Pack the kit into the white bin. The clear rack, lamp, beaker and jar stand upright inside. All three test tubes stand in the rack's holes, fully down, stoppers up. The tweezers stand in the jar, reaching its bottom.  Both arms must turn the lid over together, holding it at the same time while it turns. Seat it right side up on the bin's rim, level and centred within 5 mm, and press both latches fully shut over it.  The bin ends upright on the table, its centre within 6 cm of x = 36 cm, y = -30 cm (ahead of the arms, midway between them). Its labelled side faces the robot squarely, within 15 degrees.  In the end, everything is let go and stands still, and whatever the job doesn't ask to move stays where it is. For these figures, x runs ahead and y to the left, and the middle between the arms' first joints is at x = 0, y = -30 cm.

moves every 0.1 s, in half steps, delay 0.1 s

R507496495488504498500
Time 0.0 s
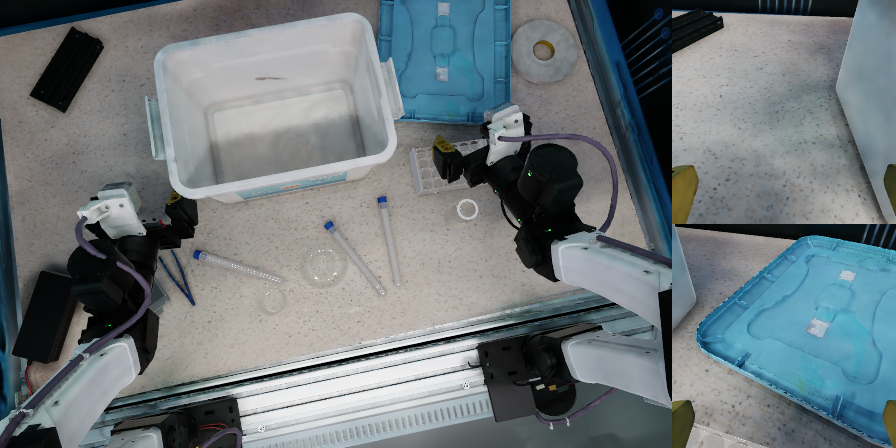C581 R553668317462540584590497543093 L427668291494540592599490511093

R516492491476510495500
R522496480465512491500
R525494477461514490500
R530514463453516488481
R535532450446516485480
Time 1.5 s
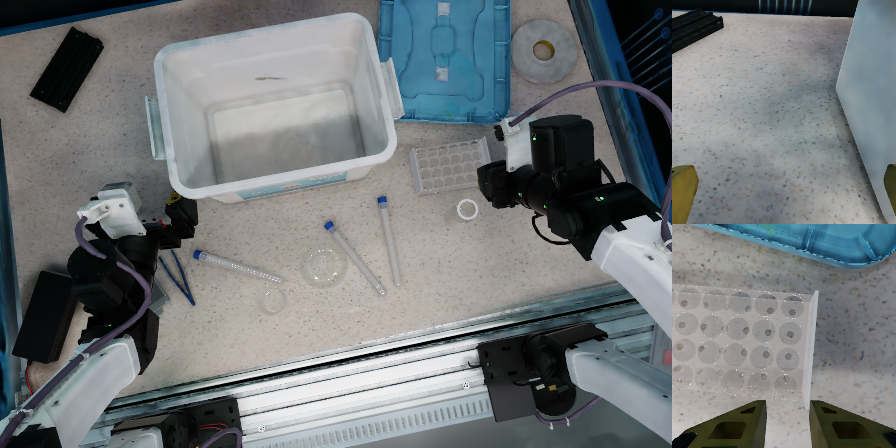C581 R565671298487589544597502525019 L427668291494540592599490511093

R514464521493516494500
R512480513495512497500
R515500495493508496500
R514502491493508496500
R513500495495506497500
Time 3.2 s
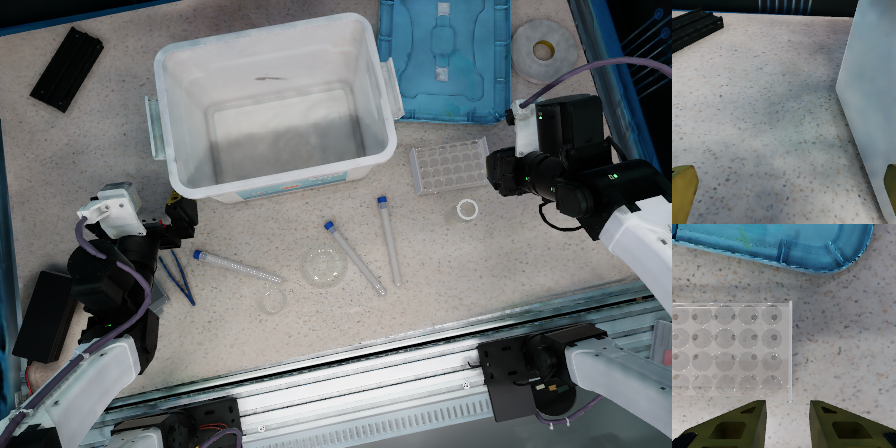C581 R567669302492591540599501517019 L427668291494540592599490511093

R499536526
R497532524506500501500
R496536522
R497534514
R498528510
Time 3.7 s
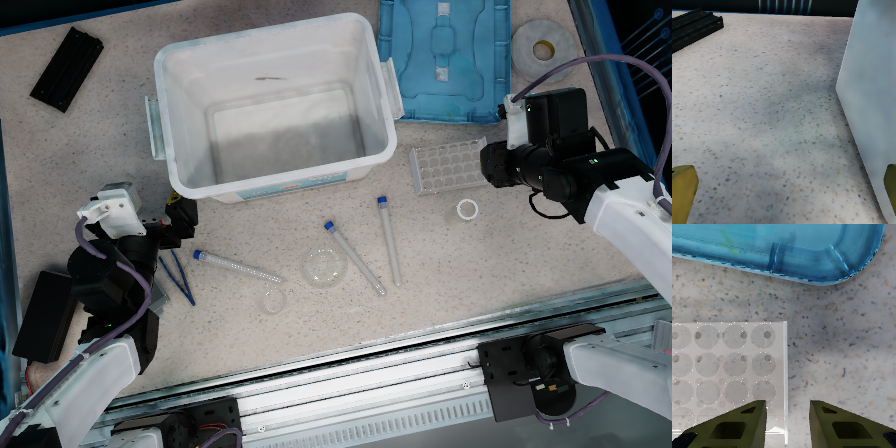C581 R567674306492591540599501516019 L427668291494540592599490511093

R498526508
R499530506
R499530504
R500532502
R500530500
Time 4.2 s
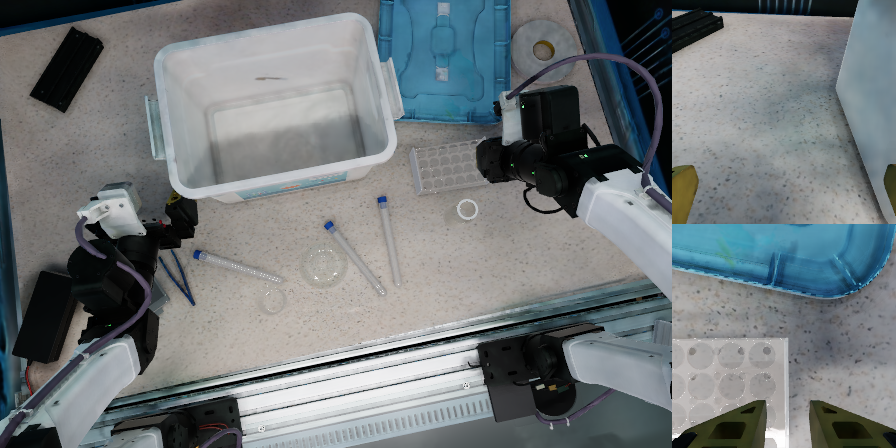C581 R567677309492591541599501516019 L427668291494540592599490511093

R500526498
R503522496
R503518495
R501518494
R502518492
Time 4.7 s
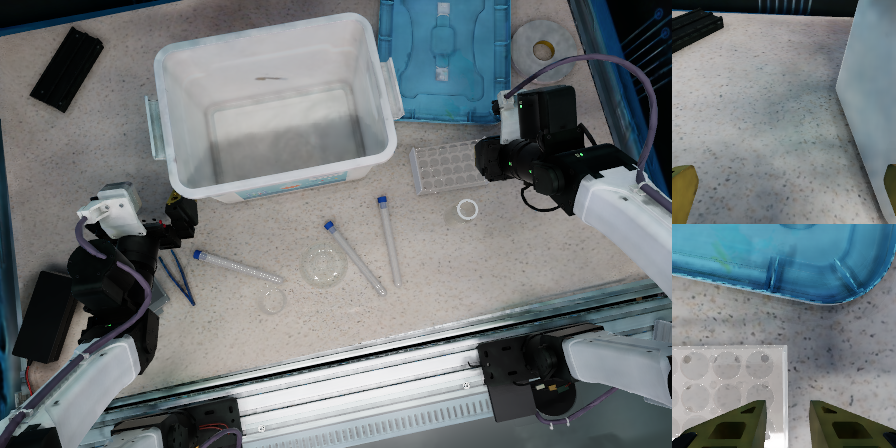C581 R567678310492591542599501516019 L427668291494540592599490511093

R500518490
R500516492
R498508498
hold
hold
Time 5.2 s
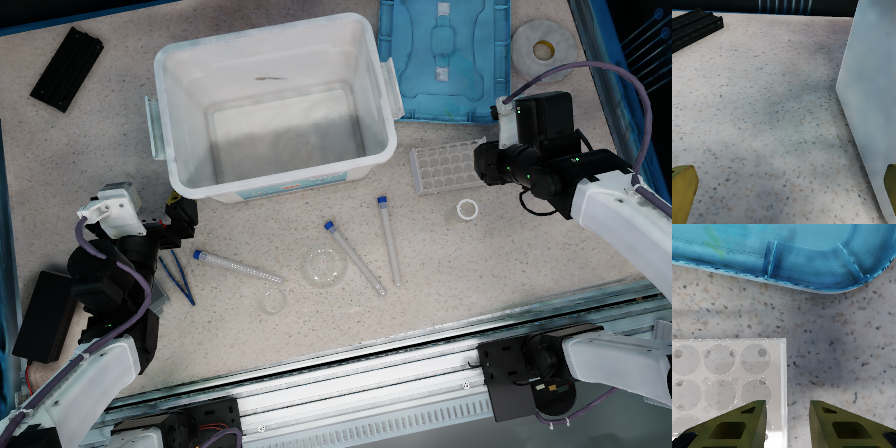C581 R567680309492591541599501516019 L427668291494540592599490511093

hold
hold
hold
hold
R500500498500498500481
R500500498500498500481
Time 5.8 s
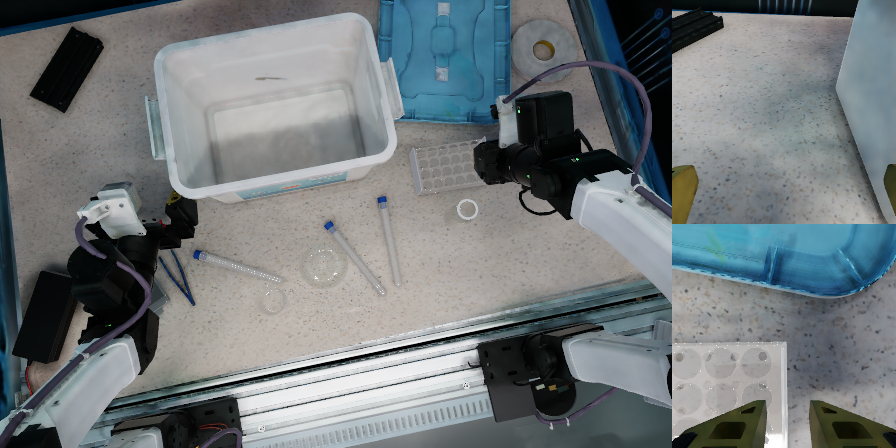C581 R567680309492591542599501516012 L427668291494540592599490511093

R500500498500500500495
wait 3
R500488498
R500476498
R501462494
R502448492498500500498
R501430496
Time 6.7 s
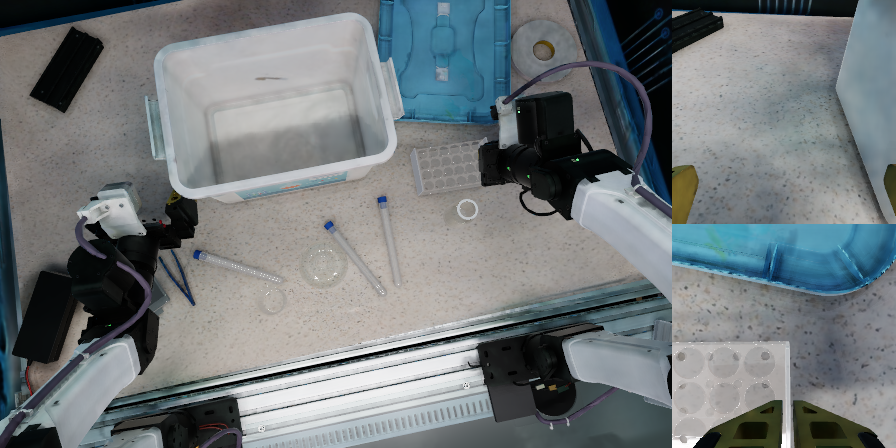C581 R567680308492591541599501516002 L427668291494540592599490511093

R496414507506500501498
R495422515508500502498
R498440512508500502498
R496458507
R497464505
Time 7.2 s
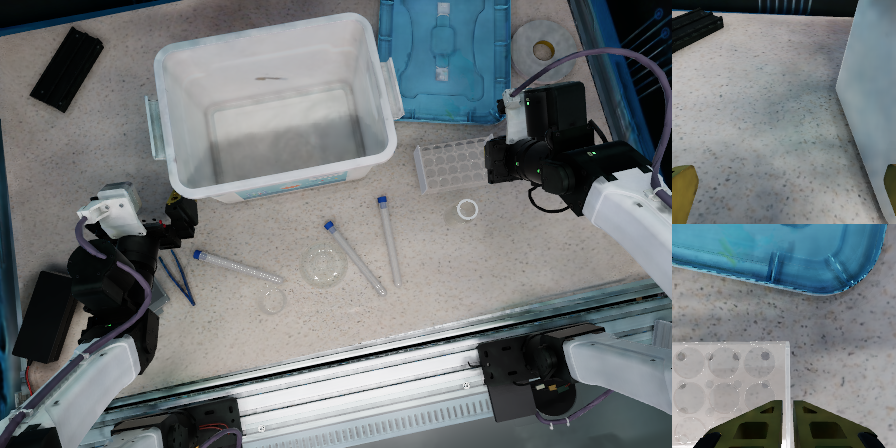C581 R567673307493592539599501516002 L427668291494540592599490511093

R496462509508500502498
R496462511508500502498
R497464514508500502498
R498472512508500502498
R499488506
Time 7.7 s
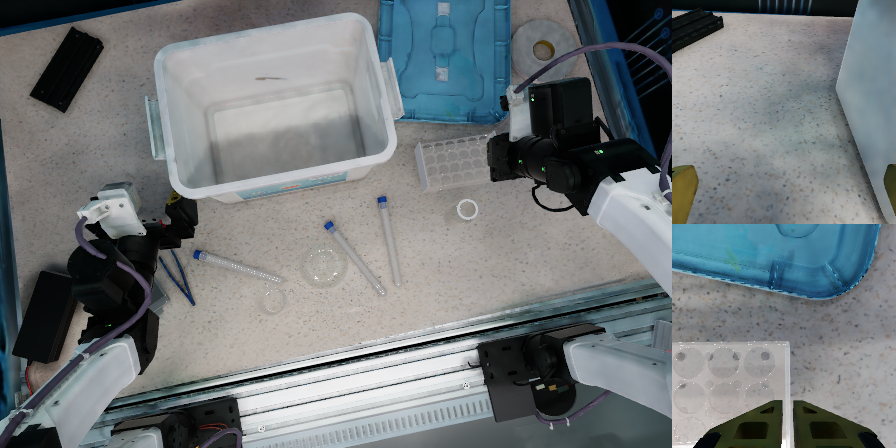C581 R567670308492591541599501516002 L427668291494540592599490511093

hold
hold
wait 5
R506460511499502504498
R509418524499504506498
R508384522492506509498
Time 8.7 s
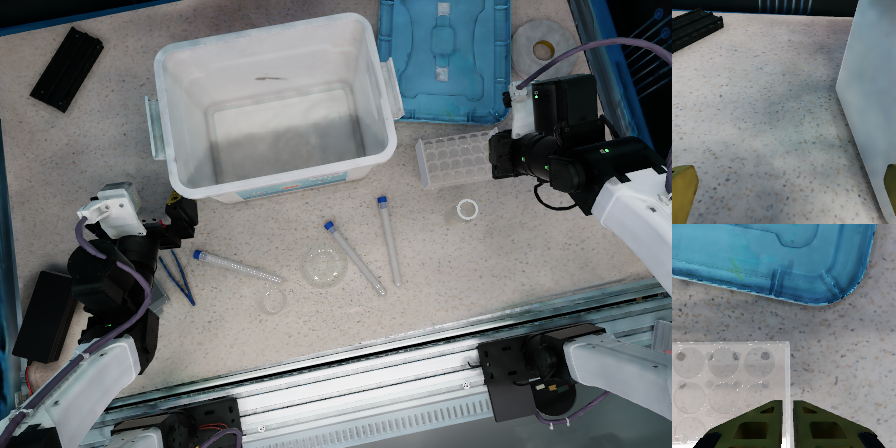C581 R568664310493590542599501515002 L427668291494540592599490511093

R508376510486506509498
R492400488474506507498
R478424479464506505498
R446448493467508503498
R421456508473508501498
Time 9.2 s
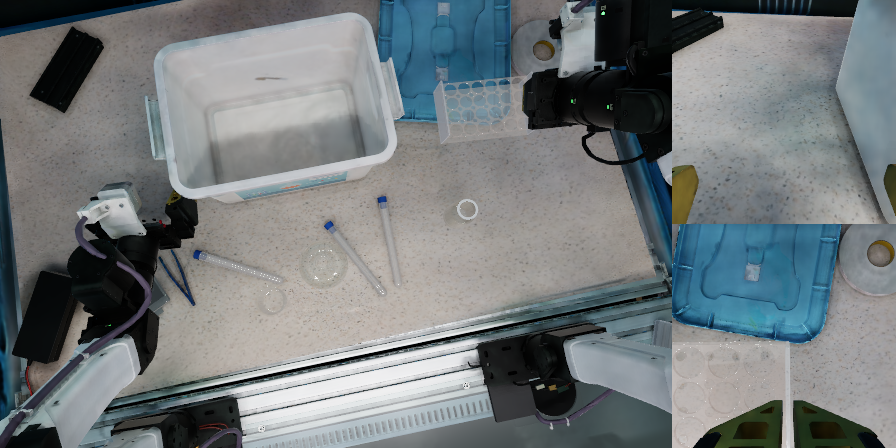C581 R567637317492589545599503512002 L427668291494540592599490511093

R409476508480508500498
R417492506484510499498
R428504504486512497498
R454512503489512496498
R448514506493510496498
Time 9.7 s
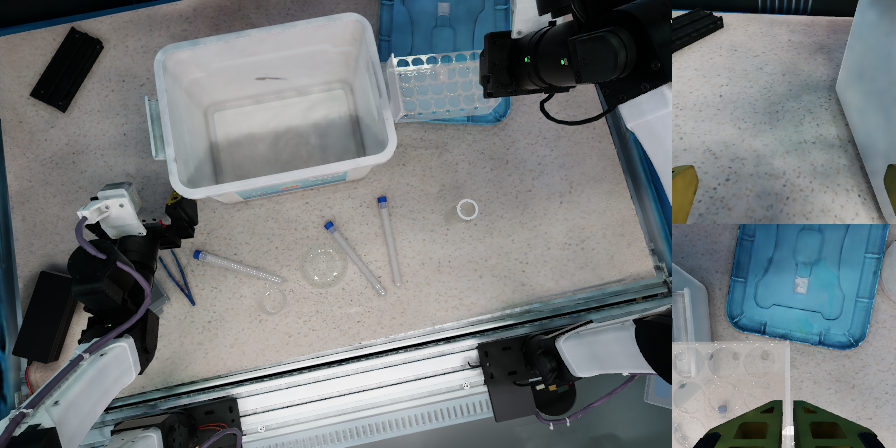C581 R549627320490591541599505513002 L427668291494540592599490511093

R440516504493510496498
R421514508495508497498
R435516507494506499498
R440524502495508497498
R438528502495508497498
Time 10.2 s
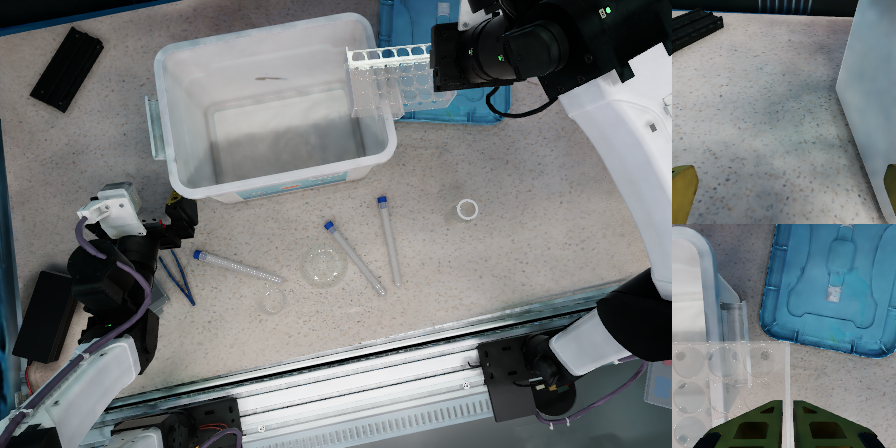C581 R534626321489591541599506513002 L427668291494540592599490511093

R424528505496508497498
R434530505495506497498
R436538503495508497498
R438542506495508497498
R425546507496508497498
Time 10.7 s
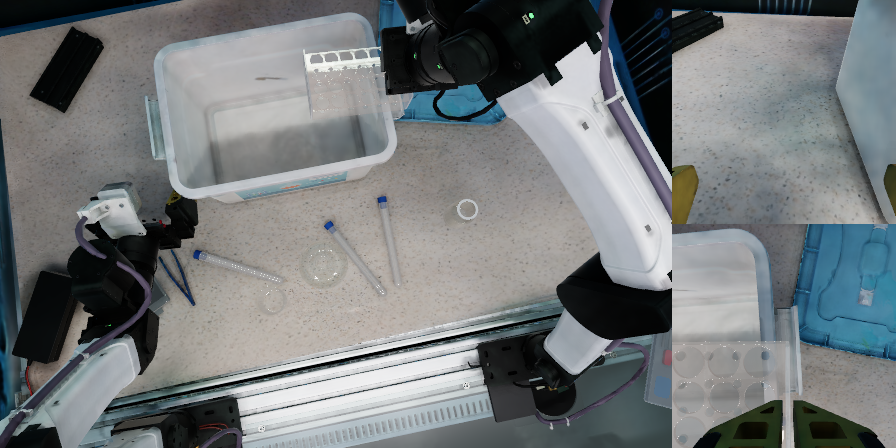C581 R521627321489590542599506514002 L427668291494540592599490511093

R440544506496506497498
R440554502495506495498
R442560505495508495498
R429566508497508495498
R446562503495508495498
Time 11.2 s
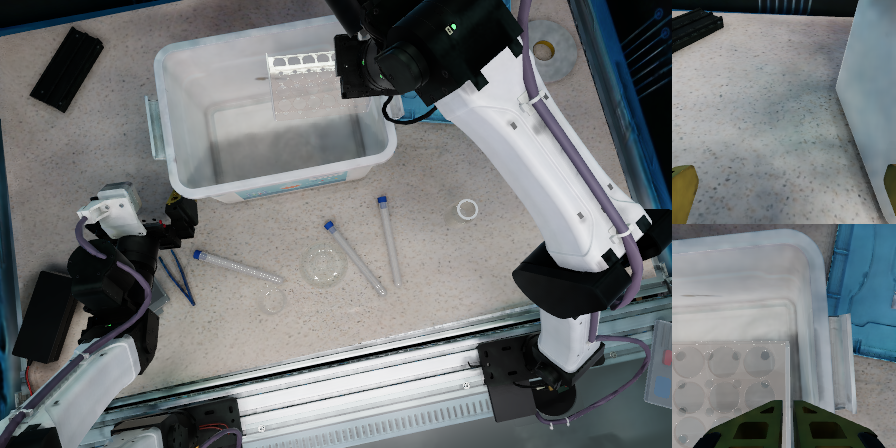C581 R508631322488589543599507514002 L427668291494540592599490511093

R448568504495508495498
R449570508497508495498
R438574514500508498498
R449568510498506498498
R447574512500506498498
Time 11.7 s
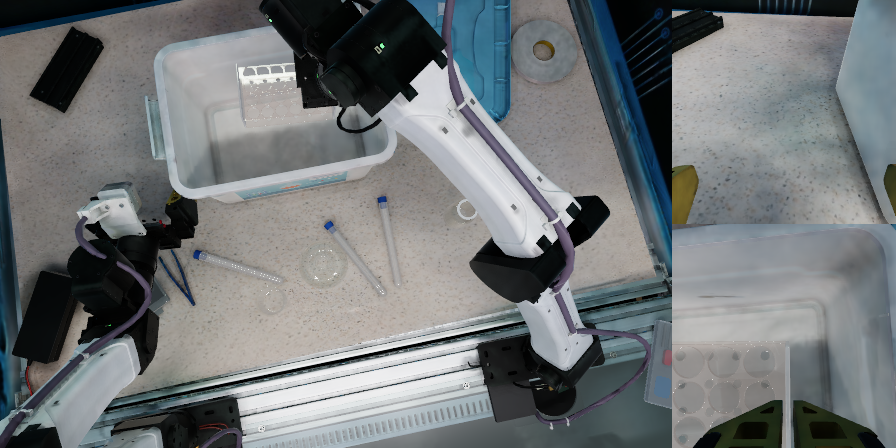C581 R497640322489590542599506513002 L427668291494540592599490511093

R441574521504508503498
R431580527507508506498
R434596523505508503498
R442608517504506499498
R456600514502508498498
